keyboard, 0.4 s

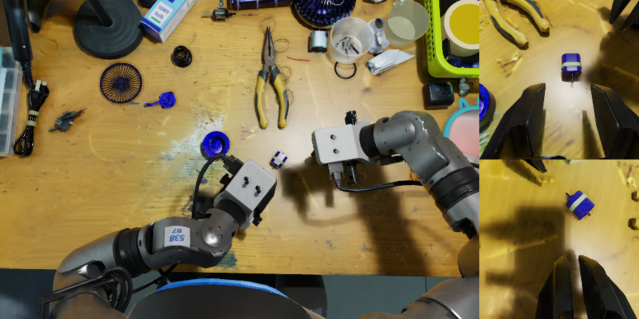R 130 671 107, -59 80 -9, -17 -2 99, 9. L 38 668 77, 49 62 61, 78 0 -62, 36. Camera 714, 0 99 15, 100 0 0

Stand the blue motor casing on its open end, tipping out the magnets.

R> a14 f12 s3 k2 e5 j8 L> d5 f12 w9 i1 q2 l1 x1
